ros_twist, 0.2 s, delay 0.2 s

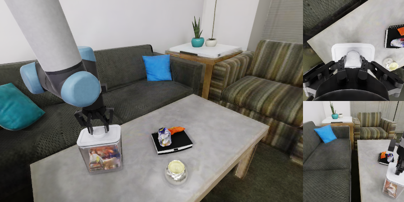R 530 158 189, 0 -1 -100, 77 -64 1, 46. Camera 309 -323 569, 65 59 -47, 66 -75 -2

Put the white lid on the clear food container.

twist: {linear: {x: -0.003, y: 0.001, z: -0.001}, angular: {x: 0.00, y: 0.00, z: 0.00}}
gripper: {position: 0.040}
